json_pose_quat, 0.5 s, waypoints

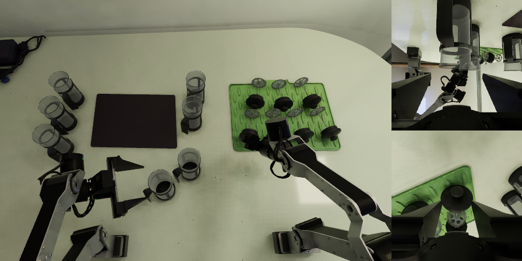R 304 -195 94, 50 18 -85, 24 91 34, 48. L 164 163 166, 21 -88 -43, 97 24 0, 88. Camera -4 6 867, 42 0 -91, -2 -100 -1
{"right": {"position": [0.304, -0.195, 0.094], "rotation": [0.240, 0.163, 0.947, 0.137], "gripper": 0.048}, "left": {"position": [0.164, 0.163, 0.166], "rotation": [0.421, 0.522, 0.664, -0.331], "gripper": 0.088}}

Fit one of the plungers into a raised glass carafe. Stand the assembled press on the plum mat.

{"right": {"position": [0.332, -0.184, 0.043], "rotation": [0.241, 0.163, 0.947, 0.137]}, "left": {"position": [0.173, 0.116, 0.068], "rotation": [0.420, 0.524, 0.661, -0.334]}}
